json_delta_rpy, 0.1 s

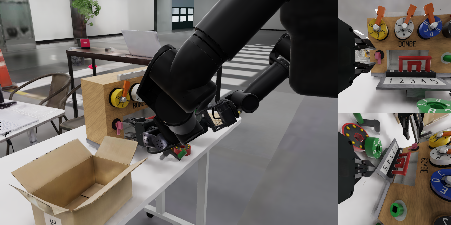R 452 -91 30, 75 41 -52, 48 -87 1, 0. L 520 126 120, 98 -14 -13, -13 2 -99, 39. Camera -128 780 500, 55 -76 -33, -81 -58 0

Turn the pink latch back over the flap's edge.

{"right": {"position": {"x": 3.3, "y": -0.4, "z": 10.8}}, "left": {"grip": 0.35}}
